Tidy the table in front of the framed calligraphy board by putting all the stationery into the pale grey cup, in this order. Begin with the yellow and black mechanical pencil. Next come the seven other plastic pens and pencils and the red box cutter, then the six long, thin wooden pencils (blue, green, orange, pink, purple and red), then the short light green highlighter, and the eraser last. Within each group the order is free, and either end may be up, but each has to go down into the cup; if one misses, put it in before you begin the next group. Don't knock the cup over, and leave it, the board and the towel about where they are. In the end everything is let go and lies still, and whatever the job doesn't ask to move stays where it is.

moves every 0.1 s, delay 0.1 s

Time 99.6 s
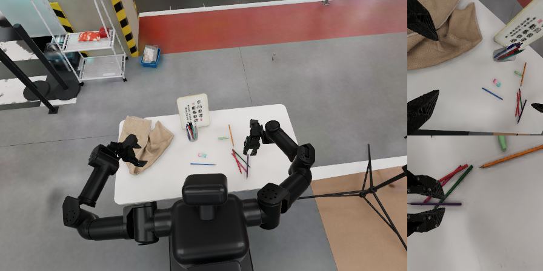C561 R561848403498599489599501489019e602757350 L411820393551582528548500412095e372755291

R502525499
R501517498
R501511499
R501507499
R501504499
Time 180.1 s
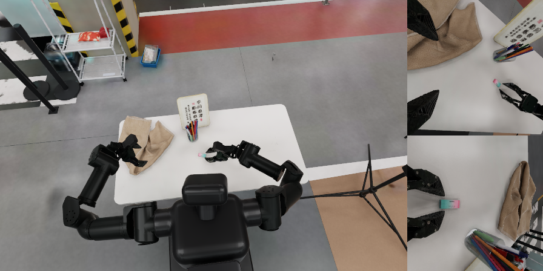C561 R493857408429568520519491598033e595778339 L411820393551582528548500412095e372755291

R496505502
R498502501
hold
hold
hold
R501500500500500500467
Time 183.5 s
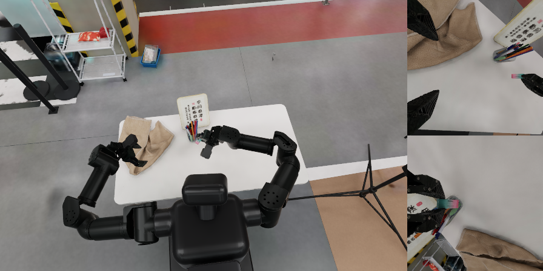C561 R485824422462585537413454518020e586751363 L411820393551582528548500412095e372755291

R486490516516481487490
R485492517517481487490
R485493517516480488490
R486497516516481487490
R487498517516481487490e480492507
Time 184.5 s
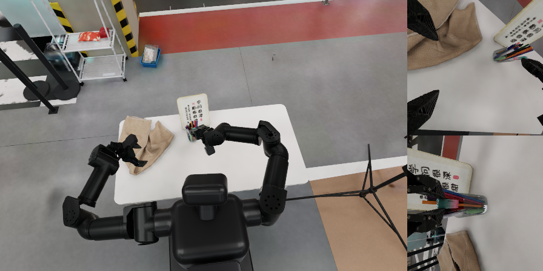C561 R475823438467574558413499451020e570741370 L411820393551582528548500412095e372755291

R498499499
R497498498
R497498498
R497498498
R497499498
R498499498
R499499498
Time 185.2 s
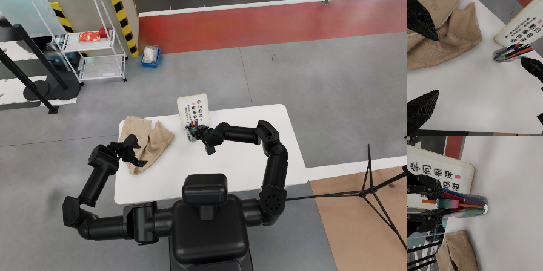C561 R475822438467574558414501450020e569741371 L411820393551582528548500412095e372755291

hold
hold
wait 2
R500502500500500501506
R500505501
R500507501
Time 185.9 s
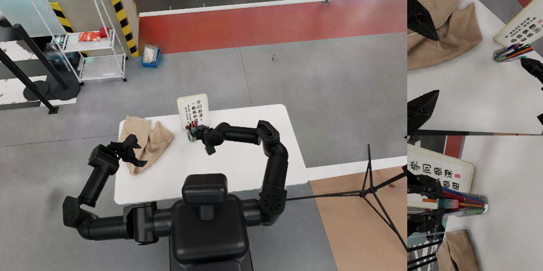C561 R475823438466574558414500449020e569741370 L411820393551582528548500412095e372755291

R501509501
R500509500
R500507500
R500506500
R501507500
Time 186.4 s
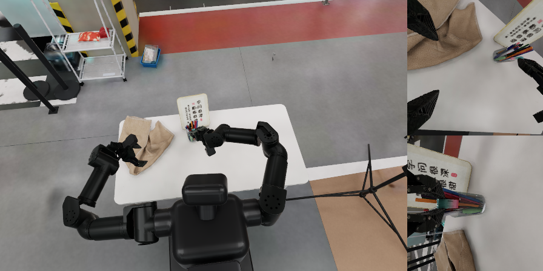C561 R475826438466574558414500449020e569743370 L411820393551582528548500412095e372755291

R502508499
R501506500
R501506500
R502507500
R502508498
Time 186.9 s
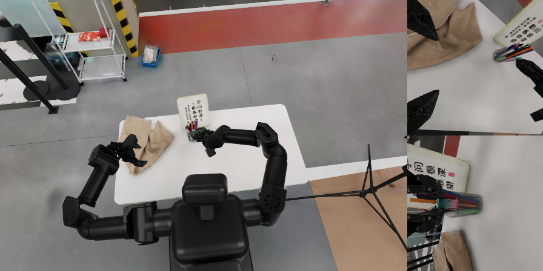C561 R475828437466574558414500449020e569744370 L411820393551582528548500412095e372755291

R502506499
R502507500
R501508500
R501510500
R500507500
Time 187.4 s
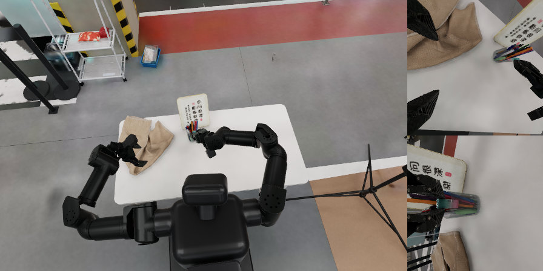C561 R476831437466574558414500449020e569746370 L411820393551582528548500412095e372755291

R501507500
R500507500
R501506500
R500503500
hold
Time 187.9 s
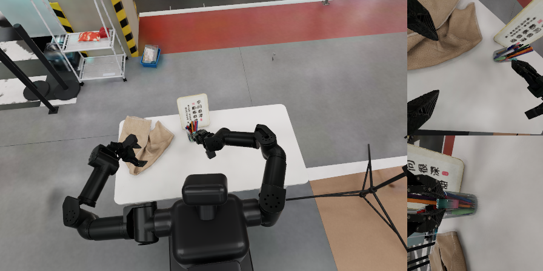C561 R476833437466574558414500449020e568747369 L411820393551582528548500412095e372755291

hold
R500501500500501499515
R501501500500501499515
R501495498500500500512
R503490496500500500505
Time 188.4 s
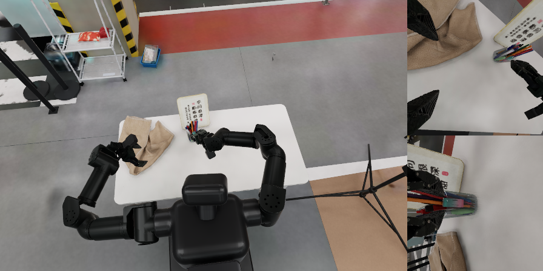C561 R476834437467574558414500450032e568746370 L411820393551582528548500412095e372755291

R506477491
R507466488
R508459487
R508458486
R507463488
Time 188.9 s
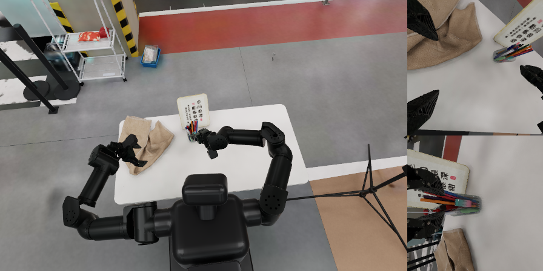C561 R479821431467575558413500450034e575741369 L411820393551582528548500412095e372755291

R506468490
R505478493
R503485496
R501493498
R500496499
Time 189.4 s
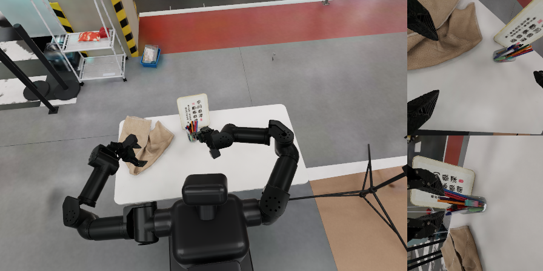C561 R481810427466574558414500450034e581735368 L411820393551582528548500412095e372755291

hold
hold
hold
hold
hold
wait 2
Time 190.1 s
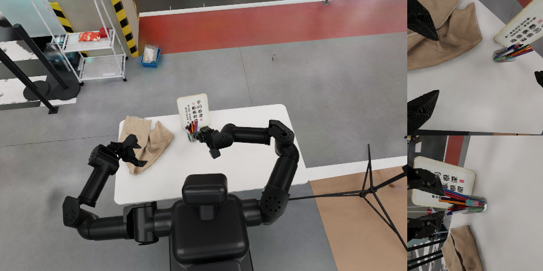C561 R481809427467574558414500450034e581735368 L411820393551582528548500412095e372755291

hold
hold
hold
hold
hold
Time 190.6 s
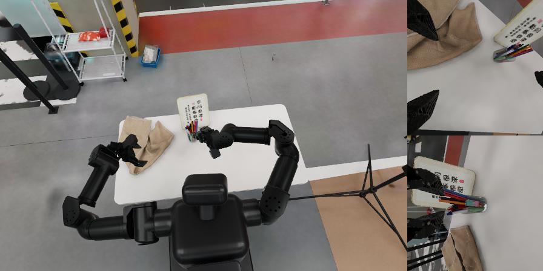C561 R481809427467574558414500450034e581735368 L411820393551582528548500412095e372755291

hold
hold
hold
hold
hold
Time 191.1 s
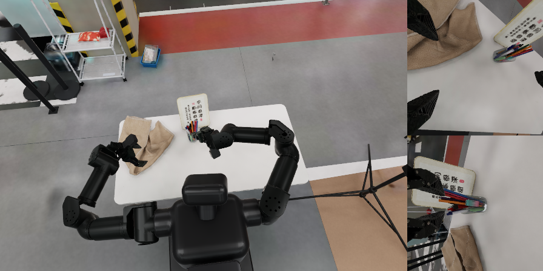C561 R481809427467574558414501450034e581735368 L411820393551582528548500412095e372755291

done
